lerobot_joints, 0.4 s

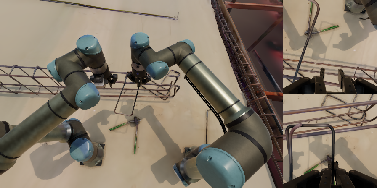R joints 124 -88 83 -86 -89 -137, 346 47 356, 0 1 -100, -14 -99 -1, 6. L joints 40 -118 103 -80 -85 -56, 314 219 391, 12 0 -99, -11 99 -1, 30. Camera -108 21 1030, 50 1 -86, 4 -100 1
{"right_j1.pos": 123.6, "right_j2.pos": -88.0, "right_j3.pos": 82.8, "right_j4.pos": -85.9, "right_j5.pos": -89.1, "right_j6.pos": -137.4, "right_grip.pos": 7, "left_j1.pos": 39.8, "left_j2.pos": -118.1, "left_j3.pos": 102.6, "left_j4.pos": -79.7, "left_j5.pos": -84.8, "left_j6.pos": -55.5, "left_grip.pos": 35}

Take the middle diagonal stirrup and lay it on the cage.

{"right_j1.pos": 123.6, "right_j2.pos": -88.0, "right_j3.pos": 82.8, "right_j4.pos": -85.9, "right_j5.pos": -89.1, "right_j6.pos": -137.4, "right_grip.pos": 0, "left_j1.pos": 27.3, "left_j2.pos": -117.2, "left_j3.pos": 103.5, "left_j4.pos": -82.2, "left_j5.pos": -84.2, "left_j6.pos": -48.8, "left_grip.pos": 34}
